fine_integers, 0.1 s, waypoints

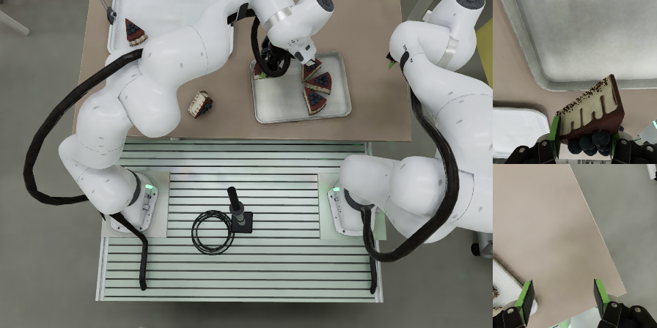R 367 -509 142, 0 0 -100, -46 -89 0, 74. L 392 -59 101, -6 42 -91, -99 -14 0, 58. Camera -168 -22 1148, 21 1 -98, 2 -100 0
36651,-50935,14208,30517,-7437,78,7395,39175,-5947,10124,-21273,18476,4679,5805

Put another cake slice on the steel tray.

36639,-50958,14207,30549,-7419,42,7389,37897,-8436,10049,-22781,16898,5186,5839
